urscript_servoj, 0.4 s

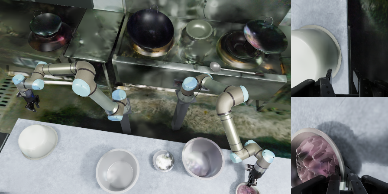R joints -78 -38 68 -144 -110 -51, -835 -530 55, -42 25 -87, 76 -43 -49, 12. L joints 161 -66 79 -100 -75 -176, 8 971 219, -26 2 -96, 89 -38 -25, 43. Camera -896 258 1676, 50 -10 -86, -19 -98 0
servoj([-1.3607, -0.6595, 1.1804, -2.5052, -1.9156, -0.8980]) # right
rq_move(220) # right
servoj([2.8187, -1.1576, 1.3874, -1.7434, -1.3071, -3.0712]) # left
rq_move(130) # left

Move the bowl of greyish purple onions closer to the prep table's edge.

servoj([-1.3612, -0.6743, 1.1786, -2.4928, -1.9162, -0.8981]) # right
rq_move(255) # right
